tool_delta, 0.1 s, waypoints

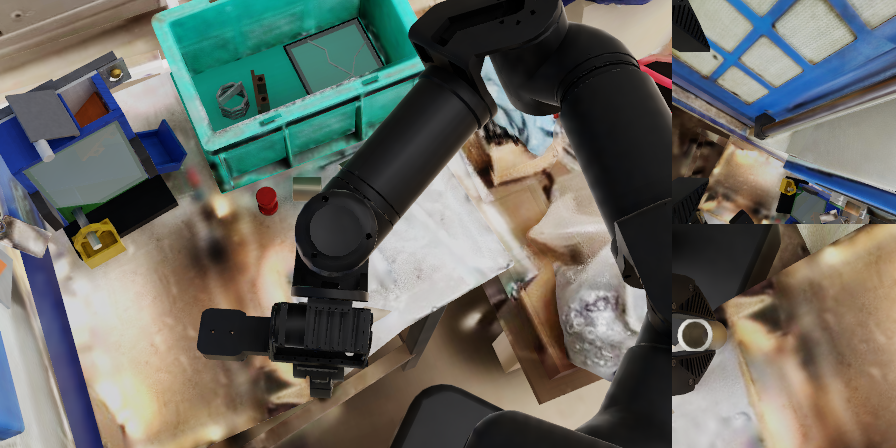R -15 996 182, 0 100 0, 7 0 100, 28. L -174 492 -144, -45 82 36, 62 -1 79, 108. Camera 1032, 0 94 35, 100 0 0

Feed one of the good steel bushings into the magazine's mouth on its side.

R512506450498511503472
